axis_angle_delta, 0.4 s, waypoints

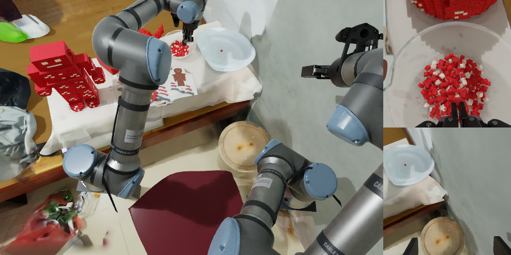R 261 -322 435, 50 0 -87, 0 -100 -1, 88. L 665 114 50, -10 24 -97, 96 27 -4, 6. Camera -172 25 1039, 37 1 -93, 8 -100 2

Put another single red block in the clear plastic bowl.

left position: 0.0 0.4 0.2; rotation: -0.12 -0.44 0.89 0.3; gripper: 0.0
